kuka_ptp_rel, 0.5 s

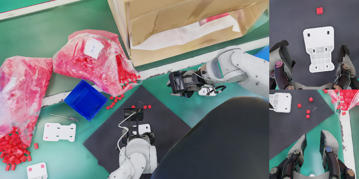R joints -114 -41 102 -120 -48 -43 40, 305 -239 114, 37 62 -70, 86 -51 0, 27. L joints 55 -71 -14 -107 60 36 -69, 273 -44 47, 29 -29 -91, -65 -76 3, 91. Camera 201 43 1024, 21 -19 -96, -67 -74 0

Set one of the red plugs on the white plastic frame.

R: PTP_REL {A1 22.65, A2 5.60, A3 -23.03, A4 3.27, A5 1.13, A6 1.58, A7 10.26}
R: GRIP(26.6)
L: PTP_REL {A1 4.22, A2 28.21, A3 -8.66, A4 -8.45, A5 -13.64, A6 -33.19, A7 29.29}
L: GRIP(91.7)
